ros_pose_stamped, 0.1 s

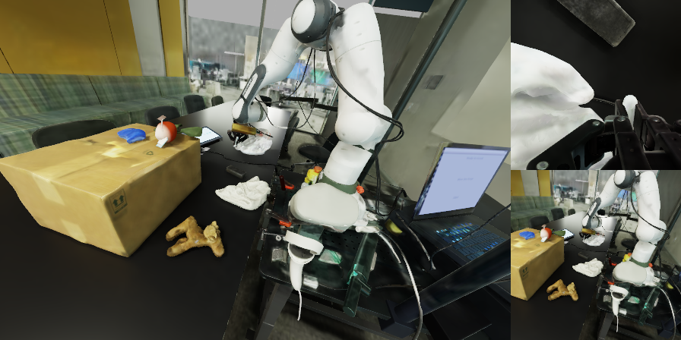R 521 -325 172, 20 -14 -97, 90 43 12, 12. Camera 199 564 576, 16 -84 -52, -95 -27 15
pose: {position: {x: 0.5209, y: -0.3251, z: 0.1716}, orientation: {x: 0.535, y: 0.836, z: -0.008, w: 0.121}}
gripper: {position: 0.0119}

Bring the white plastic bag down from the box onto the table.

pose: {position: {x: 0.5382, y: -0.3753, z: 0.1027}, orientation: {x: 0.536, y: 0.832, z: -0.011, w: 0.141}}
gripper: {position: 0.0004}
